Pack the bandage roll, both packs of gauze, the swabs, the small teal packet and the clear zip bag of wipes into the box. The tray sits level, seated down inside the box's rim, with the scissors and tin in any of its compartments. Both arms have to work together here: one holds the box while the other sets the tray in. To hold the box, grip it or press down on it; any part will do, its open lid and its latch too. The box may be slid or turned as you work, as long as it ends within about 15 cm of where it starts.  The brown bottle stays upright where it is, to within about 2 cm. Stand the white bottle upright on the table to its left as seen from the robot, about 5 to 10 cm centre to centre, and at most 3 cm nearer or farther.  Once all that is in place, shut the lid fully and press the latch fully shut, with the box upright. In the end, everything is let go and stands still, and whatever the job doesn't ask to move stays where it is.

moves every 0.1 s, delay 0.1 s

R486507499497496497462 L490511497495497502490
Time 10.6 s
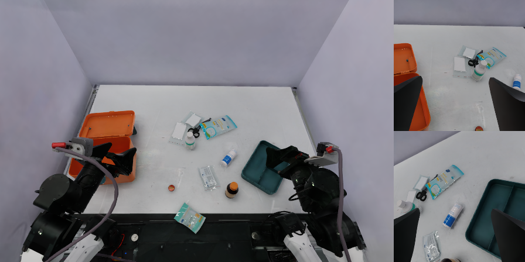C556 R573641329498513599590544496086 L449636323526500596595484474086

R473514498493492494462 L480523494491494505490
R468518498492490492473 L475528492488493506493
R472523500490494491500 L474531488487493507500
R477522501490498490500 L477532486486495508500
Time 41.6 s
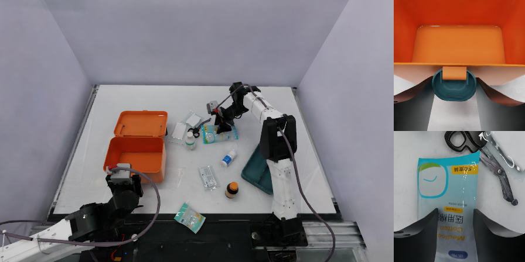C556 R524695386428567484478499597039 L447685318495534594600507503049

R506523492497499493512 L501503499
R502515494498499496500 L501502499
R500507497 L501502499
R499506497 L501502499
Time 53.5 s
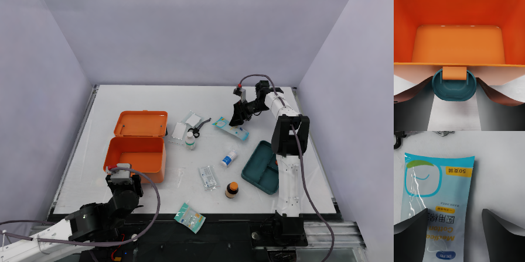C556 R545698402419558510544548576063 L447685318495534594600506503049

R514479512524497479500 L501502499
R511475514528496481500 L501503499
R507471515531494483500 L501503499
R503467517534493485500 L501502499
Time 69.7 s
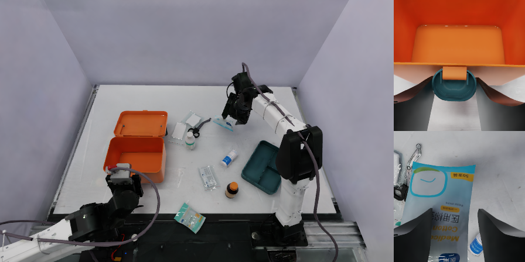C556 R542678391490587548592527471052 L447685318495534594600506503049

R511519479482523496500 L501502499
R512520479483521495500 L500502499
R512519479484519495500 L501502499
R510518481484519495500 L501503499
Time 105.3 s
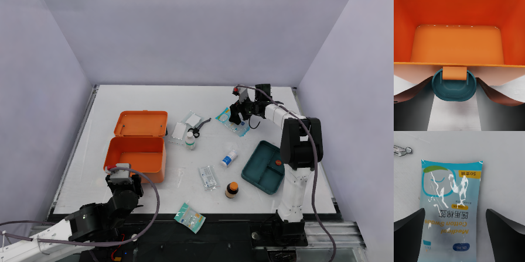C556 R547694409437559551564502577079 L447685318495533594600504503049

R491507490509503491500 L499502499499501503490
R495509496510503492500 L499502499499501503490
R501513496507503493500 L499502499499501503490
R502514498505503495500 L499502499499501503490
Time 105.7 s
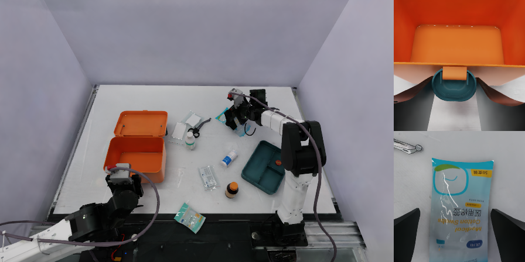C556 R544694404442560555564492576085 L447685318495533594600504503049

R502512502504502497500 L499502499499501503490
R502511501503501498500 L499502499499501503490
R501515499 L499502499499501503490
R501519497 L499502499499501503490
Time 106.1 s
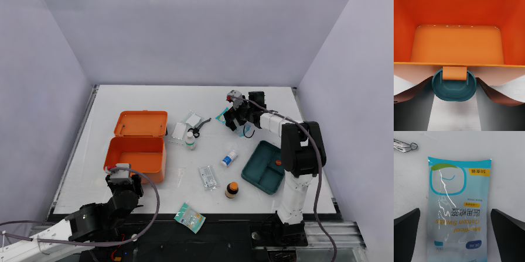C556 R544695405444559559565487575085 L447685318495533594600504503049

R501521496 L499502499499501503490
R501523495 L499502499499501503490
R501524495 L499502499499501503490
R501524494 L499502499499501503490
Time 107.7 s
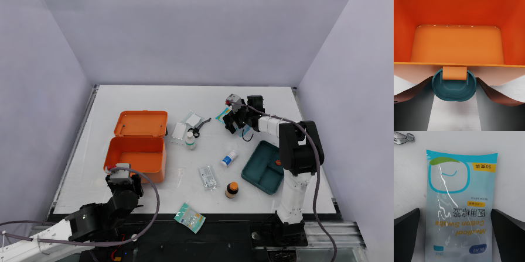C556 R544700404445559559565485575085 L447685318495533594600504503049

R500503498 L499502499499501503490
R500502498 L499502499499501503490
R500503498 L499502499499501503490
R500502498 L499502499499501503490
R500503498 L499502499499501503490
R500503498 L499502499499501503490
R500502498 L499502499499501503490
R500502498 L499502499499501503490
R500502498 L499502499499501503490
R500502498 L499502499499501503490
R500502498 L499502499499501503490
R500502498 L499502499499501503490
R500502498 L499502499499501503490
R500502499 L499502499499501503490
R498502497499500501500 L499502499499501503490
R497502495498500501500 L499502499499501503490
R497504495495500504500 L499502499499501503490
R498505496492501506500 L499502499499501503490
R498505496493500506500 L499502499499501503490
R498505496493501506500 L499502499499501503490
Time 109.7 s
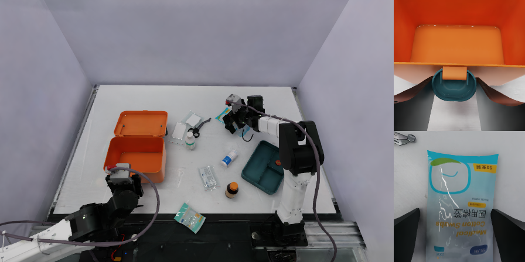C556 R544700404444559559565486575085 L447685318495533594600504503049

R499504496494501504500 L499502499499501503490
R500504497494501504500 L499502499499501503490
R500503497495501503500 L499502499499501503490
R501504497495501503500 L499502499499501503490
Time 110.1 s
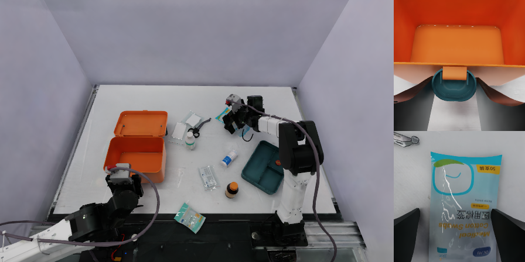C556 R543700404443558558565489575085 L447685318495533594600504503049

R500503497495501502500 L499502499499501503490
R500503497496501502500 L499502499499501503490
R501503497496501502500 L499502499499501503490
R501502498497500502500 L499502499499501503490
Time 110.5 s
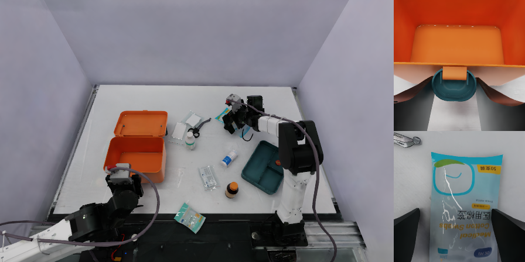C556 R543700404442559557565491575085 L447685318495533594600504503049

R501502498497500501500 L499502499499501503490
R501502498 L499502499499501503490
R501501498 L499502499499501503490
R501501498 L499502499499501503490
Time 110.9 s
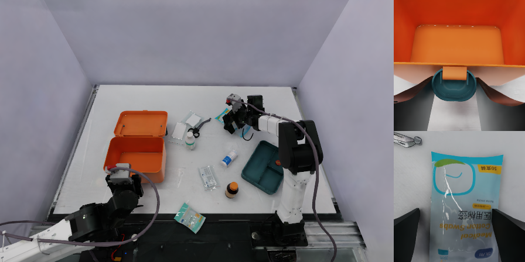C556 R543700404442559556565493576085 L447685318495533594600504503049

R501501498 L499502499499501503490
R501501499 L499502499499501503490
R501501499 L499502499499501503490
R503501501500501499500 L499502499499501503490
R505500504501501498500 L499502499499501503490
R507500506502501498500 L499502499499501503490
R509500507503501497500 L499502499499501503490
R511500509503501497500 L499502499499501503490
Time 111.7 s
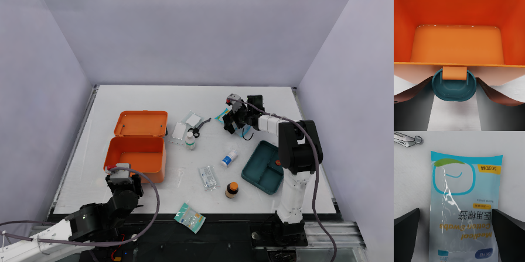C556 R543700404441559555565494576086 L447685318495533594600504503049

R513500511503501497500 L499502499499501503490
R513499512503501497500 L499502499499501503490
R513499512503501496500 L499502499499501503490
R512499511504501496500 L499502499499501503490
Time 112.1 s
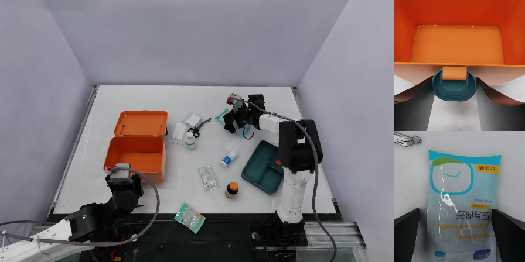C556 R543701404440559554565496576086 L447685318495533594600504503049

R512499510505502495500 L499502499499501503490
R511499510505502495500 L499502499499501503490
R511498510505502495500 L499502499499501503490
R511498510505502495500 L499502499499501503490
R511498510505502495500 L499502499499501503490
R511498510505502495500 L499502499499501503490
R510498509505501495500 L499502499499501503490
R510498509505501496500 L499502499499501503490
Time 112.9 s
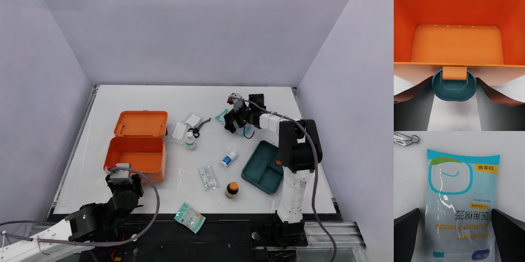C556 R544701405440560553564496577086 L447685318495533594600504503049

R509499508505502496500 L499502499499501503490
R507499507504502497500 L499502499499501503490
R505499506503501497500 L499502499499501503490
R504499505503501498500 L499502499499501503490
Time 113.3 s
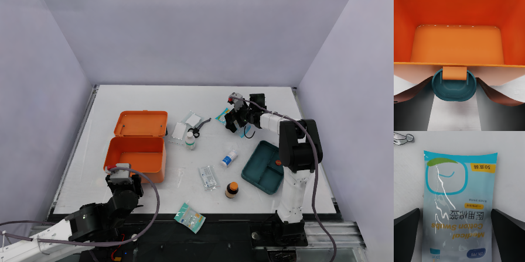C556 R545700405441559555564494576086 L447685318495533594600504503049

R503500504502501498500 L499502499499501503490
R503500504 L499502499499501503490
R503500503 L499502499499501503490
R503500503 L499502499499501503490
R504501504499501501500 L499502499499501503490
R504503504496501504500 L499502499499501503490
R504504504495501506500 L499502499499501503490
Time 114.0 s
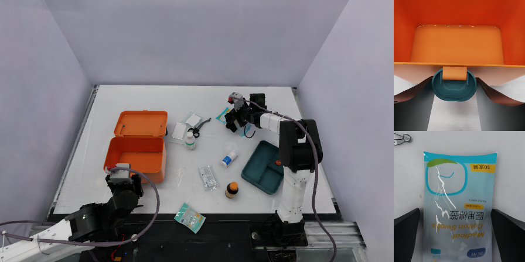C556 R545700407441559555564493576086 L447685318495533594600504503049

R501505500493501507500 L499502499499501503490
R497504496493500506500 L499502499499501503490
R495504494494500504500 L499502499499501503490
R495503494495500503500 L499502499499501503490
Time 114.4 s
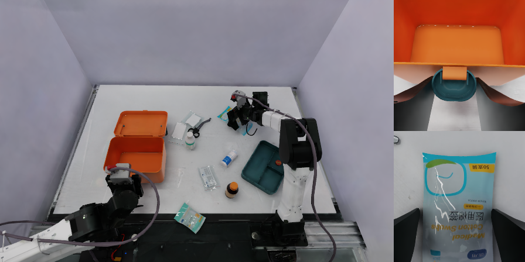C556 R548701409440559555565496576086 L447685318495533594600504503049

R495503494496500503500 L499502499499501503490
R495503494496500503487 L499502499499501503490
R495503494496500503487 L499502499499501503490
R495503494496500503490 L499502499499501503490
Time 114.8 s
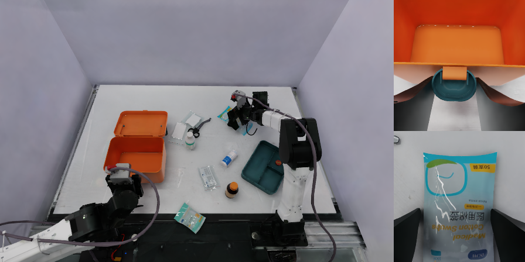C556 R547700409440558555565496576079 L447685318495533594600504503049

R495504493495500503494 L499502499499501503490
R496505492495500503495 L499502499499501503490
R495504492495500503500 L499502499499501503490
R495505492495501503500 L499502499499501503490
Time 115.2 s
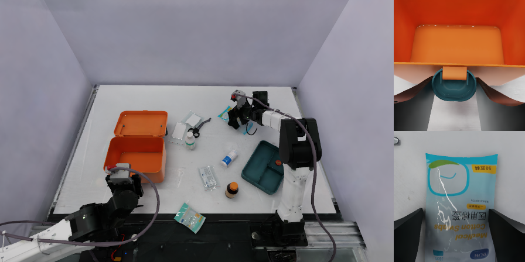C556 R548700409440558555565496576077 L447685318495533594600504503049

R495505492495501504506 L499502499499501503490
R495505492495501504500 L499502499499501503490
R495505492495501503500 L499502499499501503490
R495504492495501503500 L499502499499501503490
R495505492495501503500 L499502499499501503490
R495505492495501503500 L499502499499501503490
R495504492495501503500 L499502499499501503490
R496505492495501503500 L499502499499501503490
R495504492495501503514 L499502499499501503490
R495503492495501503509 L499502499499501503490
R497496494496501503508 L499502499499501503490
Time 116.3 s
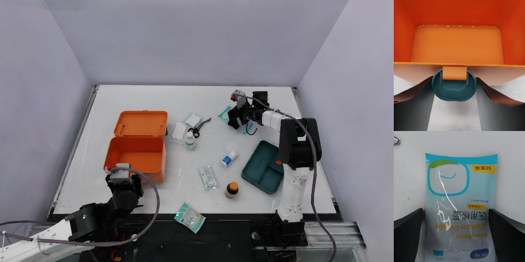C556 R548700409440558555565495576081 L447685318495533594600504503049

R496489494497499503500 L499502499499501503490
R497482495498499501500 L499502499499501503490
R498476496499499499500 L499502499499501503490
R501475492501500494500 L499502499499501503490
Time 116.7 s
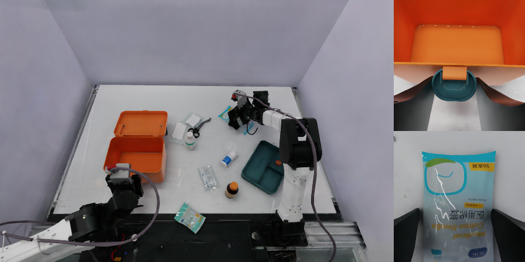C556 R549701409442560555566495575085 L447685318495533594600504503049

R502475488502500491500 L499502499499501503490
R502474486502500489500 L499502499499501503490
R496475487502498493500 L499502499499501503490
R493476488503497495500 L499502499499501503490
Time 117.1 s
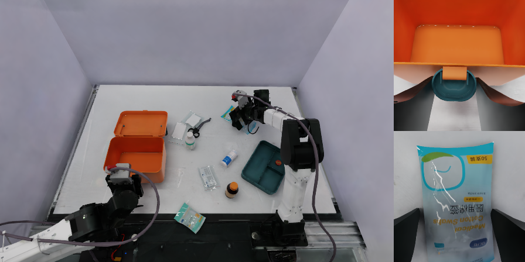C556 R554700408451567556568489573085 L447685318495533594600504503049

R489476488503497496500 L499502499499501503490
R488476487503497495500 L499502499499501503490
R488476486503497495500 L499502499499501503490
R487476485503497495500 L499502499499501503490
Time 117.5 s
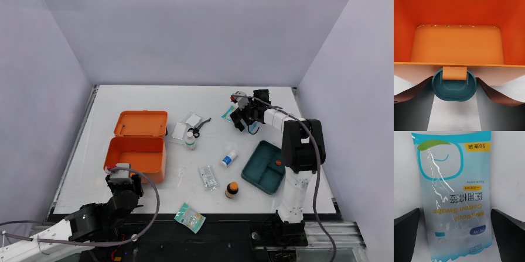C556 R556700406458571556567482572085 L447685318495533594600504503049

R486477488503497498500 L499502499499501503490
R484477491503497500500 L499502499499501503490
R483478494503496503500 L499502499499501503490
R482478494503496504500 L499502499499501503490
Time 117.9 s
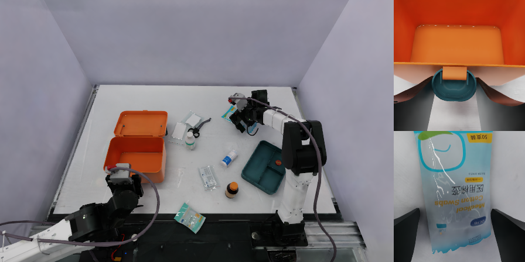C556 R557700404463574556565477572085 L447685318495533594600504503049

R482478494503496505500 L499502499499501503490
R482478494502496505500 L499502499499501503490
R483478496503497505500 L499502499499501503490
R485479501504497505500 L499502499499501503490
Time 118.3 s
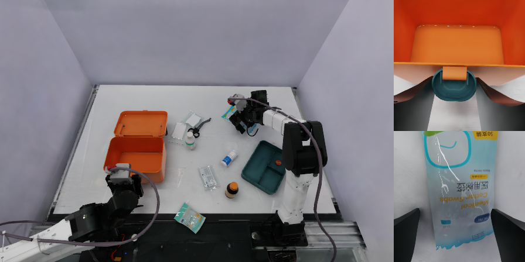C556 R555699402463575555564478573085 L447685318495533594600504503049

R488483504504498505500 L499502499499501503490
R493490504503499504500 L499502499499501503490
R497497504502500503500 L499502499499501503490
R498499504 L499502499499501503490
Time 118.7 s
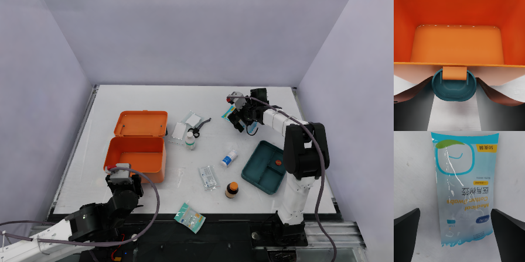C556 R553695402460573555563478575085 L447685318495533594600504503049

R499499504 L499502499499501503490
R500500503 L499502499499501503490
R501501502 L499502499499501503490
R501502501 L499502499499501503490
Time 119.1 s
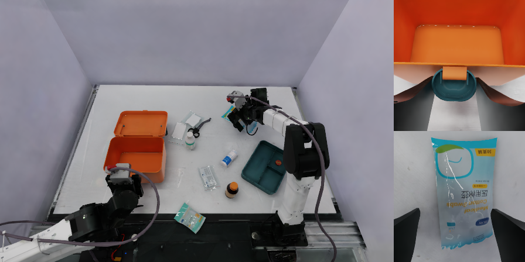C556 R552694403459571557564478574085 L447685318495533594600504503049

R502502500 L499502499499501503490
R502502500 L499502499499501503490
R501502499 L499502499499501503490
R501502500 L499502499499501503490
R501502500 L499502499499501503490
L499502499499501503490
L499502499499501503490
L499502499499501503490
L499502499499501503490
L499502499499501503490
R507504499499498500500 L499502499499501503490
R513507497499496500500 L499502499499501503490
R513511497499495500500 L499502499499501503490
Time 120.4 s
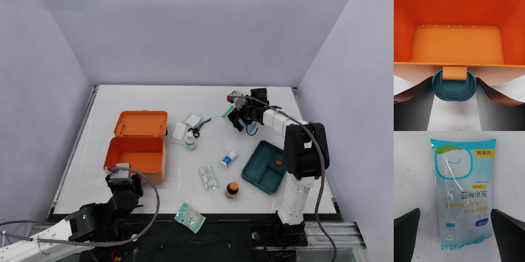C556 R552694403458571557563478574085 L447685318496533594600504503049

R515514496499495499500 L499502499499501503490
R511517496499495499500 L499502499499501503490
R505518497499496499500 L499502499499501503490
R501517499500496500500 L499502499499501503490
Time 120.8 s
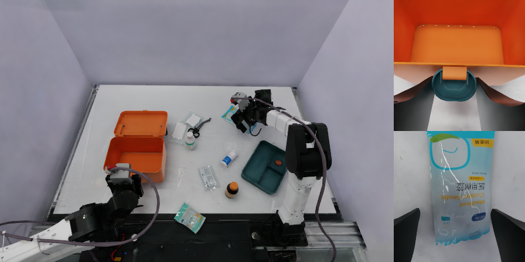C556 R556696402457571556562478575085 L447685318496533594600504503049

R501516500 L499502499499501503490
R501513500 L499502499499501503490
R502510500 L499502499499501503490
R505508503 L499502499499501503490
